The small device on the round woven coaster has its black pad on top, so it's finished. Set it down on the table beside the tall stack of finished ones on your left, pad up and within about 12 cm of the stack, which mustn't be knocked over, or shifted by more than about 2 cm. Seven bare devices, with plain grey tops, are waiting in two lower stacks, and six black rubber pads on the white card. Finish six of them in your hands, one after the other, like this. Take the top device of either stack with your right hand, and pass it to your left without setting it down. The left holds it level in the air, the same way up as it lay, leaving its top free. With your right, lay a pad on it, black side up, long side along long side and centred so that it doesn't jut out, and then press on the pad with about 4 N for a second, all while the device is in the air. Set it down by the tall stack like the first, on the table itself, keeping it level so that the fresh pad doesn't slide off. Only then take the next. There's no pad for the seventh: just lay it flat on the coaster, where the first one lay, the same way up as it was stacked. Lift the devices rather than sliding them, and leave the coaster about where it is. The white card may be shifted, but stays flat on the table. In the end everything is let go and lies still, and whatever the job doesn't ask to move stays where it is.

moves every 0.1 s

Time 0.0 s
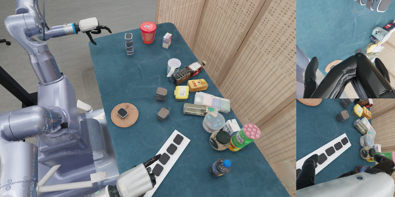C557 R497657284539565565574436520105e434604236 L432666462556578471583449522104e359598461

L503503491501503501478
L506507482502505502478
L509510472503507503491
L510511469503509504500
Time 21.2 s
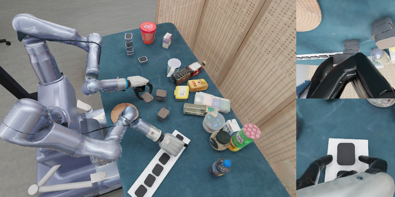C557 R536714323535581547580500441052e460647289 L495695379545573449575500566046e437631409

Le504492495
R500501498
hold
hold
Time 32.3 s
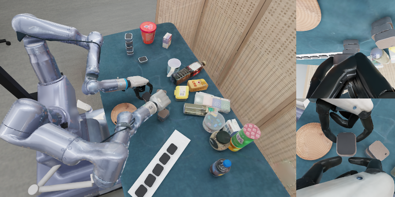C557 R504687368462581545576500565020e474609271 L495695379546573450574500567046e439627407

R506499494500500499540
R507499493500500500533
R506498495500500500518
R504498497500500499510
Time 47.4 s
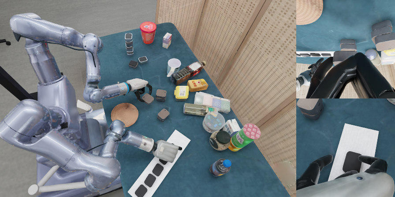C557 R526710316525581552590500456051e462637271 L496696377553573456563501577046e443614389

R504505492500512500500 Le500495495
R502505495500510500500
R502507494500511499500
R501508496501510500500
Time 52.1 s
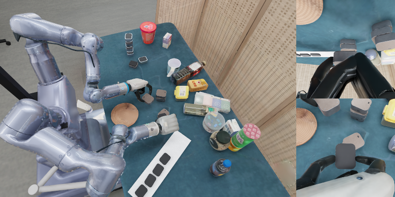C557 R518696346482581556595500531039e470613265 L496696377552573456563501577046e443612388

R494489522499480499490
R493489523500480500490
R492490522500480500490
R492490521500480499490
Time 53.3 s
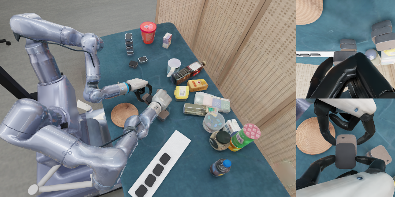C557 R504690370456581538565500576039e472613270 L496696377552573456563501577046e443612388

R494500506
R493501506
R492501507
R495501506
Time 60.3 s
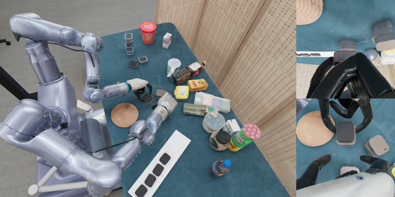C557 R510689364456581538565500576057e468620265 L496696377553573456563501577046e443612388

R497498503
R498499502
hold
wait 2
R493500505500500500496
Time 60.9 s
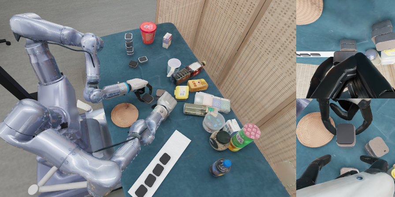C557 R509688365456581539565500576057e468619266 L496696377553573456563501577046e443612388

R487501510
R483501513
R485500512
R490499509
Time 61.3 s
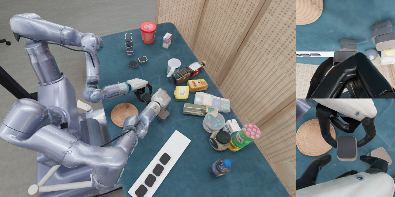C557 R503689370455581538565500576057e473612270 L496696377553573456563501577046e443612388

R493500507
R493501506
R492501506
R495502505
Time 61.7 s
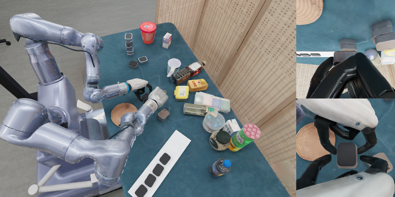C557 R500689373456581538565499576057e475610273 L496696377553573456563501577046e443612388

R496504504
R497504503
R498504501
R500504500
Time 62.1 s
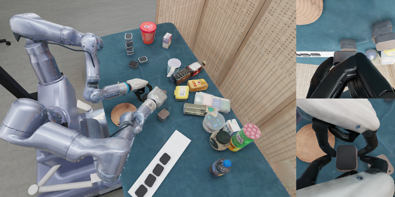C557 R499691374456581539565499576057e475611275 L496696377553573456563501577046e443612388

R500504500
R500504499
R500503499
R501503499
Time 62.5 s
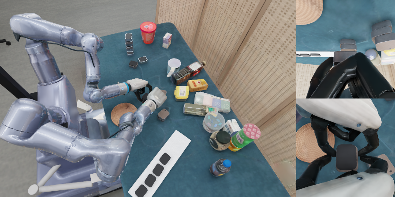C557 R499692374456581539565499576057e475612274 L496696377552573457563501577046e443612388

R501502500500500500468
R501502499500500500468
R500501499500500500489
R500500499499500500493e502496502
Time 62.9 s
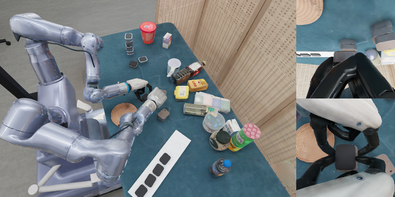C557 R499692374456581538565499576039e474612274 L496696377552573456563501577046e443612388

R500500500499500500493e502496503
R500500500500500500493
hold
hold
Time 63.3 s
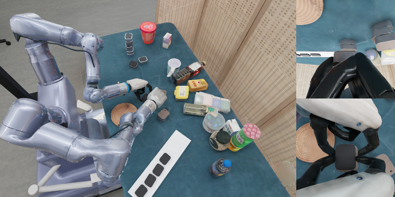C557 R499692374456581538565499576039e475612275 L496696377552573456563501577046e443612388

hold
R501499500
R502498500
R502499499
R503499500
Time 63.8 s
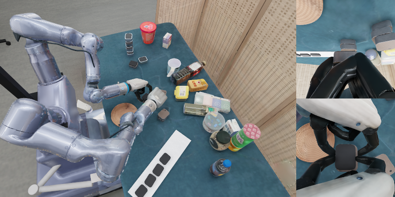C557 R499692374455581538565500576039e475612275 L496696377552573456563501577046e443612388

R502501500
hold
hold
hold
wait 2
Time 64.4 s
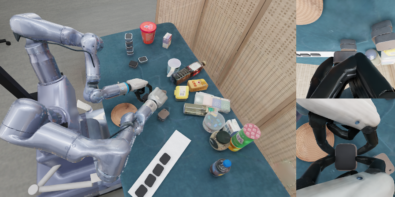C557 R499692374456581538565500576039e475612274 L496696377552573456563501577046e443612388

R500501500500500500519
R500501500500500500519
R500499500500500500508
R500496500
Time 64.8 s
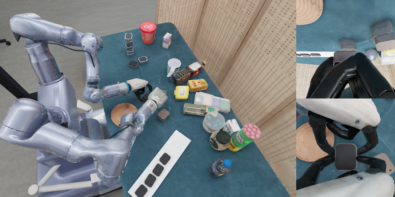C557 R499692374456581538565500576043e475612275 L496696377552573456563501577046e443612388

R499494500
R499492502
R499496502500500500467
R499500502500500500467
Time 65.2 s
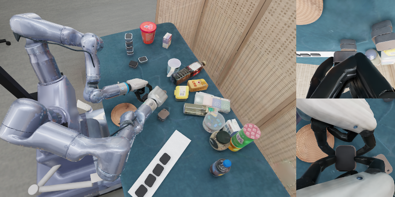C557 R499690374455581539565500576024e475610275 L496696377552573456563501577046e443612388

R498505501500500500485
R499506502
R500506500
R500504500
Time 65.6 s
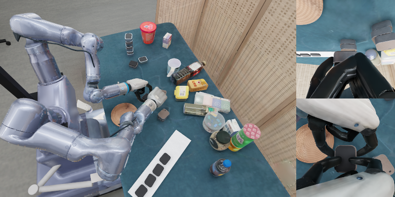C557 R499692374455581539565500576013e475612275 L496696377552573456563501577046e443612388

R500502500
hold
hold
hold
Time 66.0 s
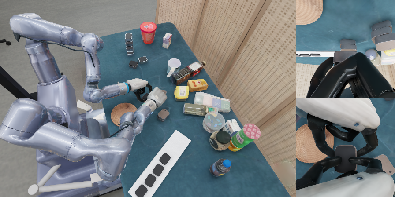C557 R499692374455581539565500576013e475612275 L495696377552573457563501577046e443612388

hold
hold
hold
hold
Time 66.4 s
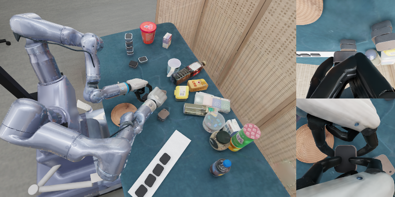C557 R499692374455581539565500576013e475612275 L495696377552573457563501577046e443612388

hold
hold
hold
hold
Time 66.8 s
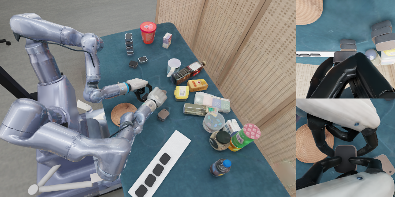C557 R499692374455581539565500576013e475612275 L495696377552573457563501577046e443612388

hold
hold
hold
hold
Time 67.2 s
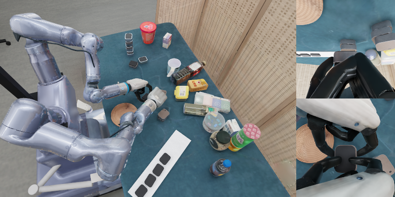C557 R499692374455581539565500576013e475612275 L496696377552573457563501577046e443612388

hold
R500496500 L500501500
R500491500 L500503500
R502490498 L494504510500501500490
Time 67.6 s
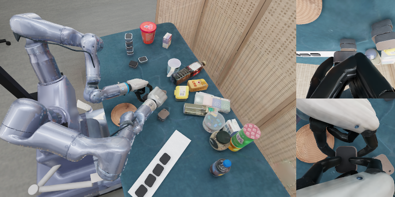C557 R499691374455581539565500576013e475611275 L496696377553573456564501577046e443612389

R506491496 L487505519
R508494495498499497500 L484504530501502500490
R509496496497498494500 L483503532501503500490
R508497501496496491540 L481504534501503501490
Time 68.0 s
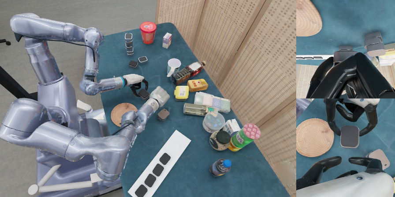C557 R502689372459584535564499577021e476608275 L489698387551572453567501574046e444612397

R507500504495495489540 L482503533501503501490
R506500507495496489537 L482503534501502500490
R505501508495496489521 L482503534501502500490
R504502509495496489511 L481504533501503501490
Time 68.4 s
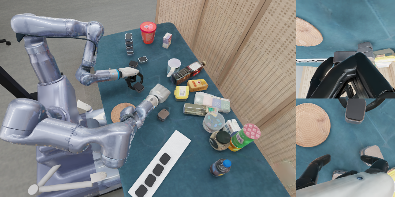C557 R505690374472593526558495581060e478604282 L482699400549573452570501571046e444612407

R504503509495496490505 L482504533501503500490e495505530
R502503509495496490500 L482504533501503500490e494506530
R503503509495496489500 L481503533500503500490
R503503509496496490500 L482503533501503500490
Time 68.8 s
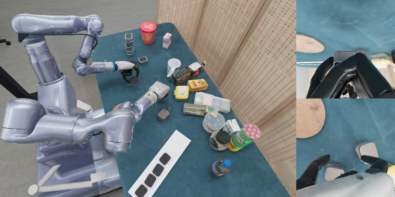C557 R507692377486598517552493585060e479602291 L475700413547573449573500568046e441613418

R501504509496495490500 L481504533501503501490
R503504508495496489500 L481504533501503501490
R503504509495496490500 L481504533501503501490
R503504509495496490500 L480504532500503500490
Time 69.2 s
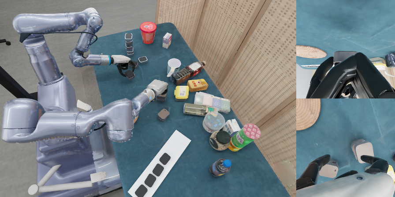C557 R509694380501600509545492589060e480603298 L468702425544573447577500564046e438614427

R503504509495496489500 L480504532500503500490e485503529
R502504509495496489500 L480504533501503501490e483502529
R503504509495496490500 L482503533501503501490
R503504509495496490500 L483504533500503500490
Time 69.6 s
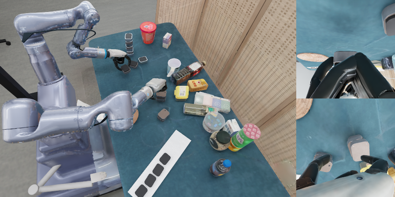C557 R510695383516599501538492592060e479604305 L461703438541573445580500561046e432614437

R502504509495496489500 L483504533500503500490
R502504508495496489500 L485505534501503501490
R502504508495496490500 L488504535501503501490
R503504508496496490500 L491505536
